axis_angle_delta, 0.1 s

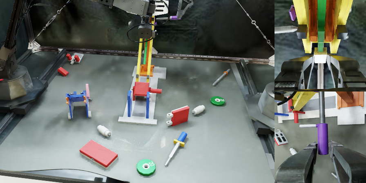R 267 -118 256, -39 44 -81, 90 1 -44, 13. L 299 -1 294, 97 1 -24, -1 100 -1, 21. Camera -745 -87 587, 82 11 -56, 13 -99 0

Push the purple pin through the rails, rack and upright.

right position: 0.0 0.3 0.0; rotation: 0.17 -0.95 0.25 1.2; gripper: 0.6
left position: 0.0 0.0 0.0; gripper: 0.0
